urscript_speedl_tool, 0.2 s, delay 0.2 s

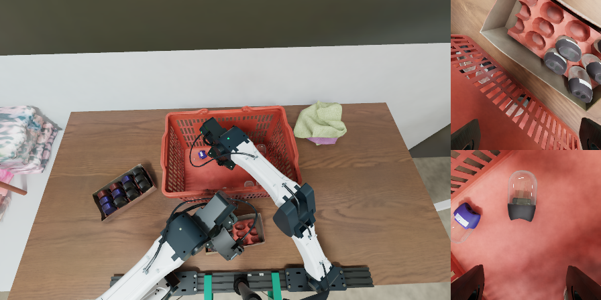R -3 772 368, -5 96 28, 84 19 -50, 59. L -4 710 119, 31 92 24, -70 39 -60, 72. Camera 916, 0 89 46, 100 0 0

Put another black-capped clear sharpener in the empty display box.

speedl(in_tool([-0.002, -0.008, 0.125, -0.07, 0.03, -0.07]), a=5) # right
rq_move(87) # right
speedl(in_tool([-0.042, -0.105, -0.084, 0.68, 0.16, -1.12]), a=5) # left
rq_move(55) # left
